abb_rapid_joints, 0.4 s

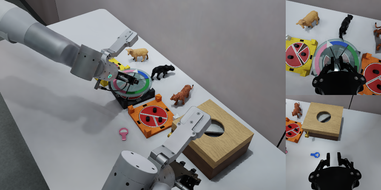R joints 68 83 -81 -118 98 31 -23, 474 -303 151, 68 18 -71, 25 -97 0, 21. L joints -73 18 97 -76 -122 -5 72, 594 100 64, 67 23 -71, 33 -94 0, 14. Camera 203 -529 717, 41 58 -70, 82 -57 0
T_ROB_R: MoveAbsJ [68.3,83.1,-81.3,-117.5,98.1,30.8,-23.3], vmax, fine, tool0;
T_ROB_R: g_MoveTo 20.7;
T_ROB_L: MoveAbsJ [-73.4,18.2,97.4,-75.6,-121.5,-5.4,72.3], vmax, fine, tool0;
T_ROB_L: g_MoveTo 14.0;

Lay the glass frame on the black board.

T_ROB_R: g_MoveTo 22.1;
T_ROB_L: MoveAbsJ [-72.9,18.0,97.8,-75.5,-121.1,-5.9,72.0], vmax, fine, tool0;
T_ROB_L: g_MoveTo 0.0;
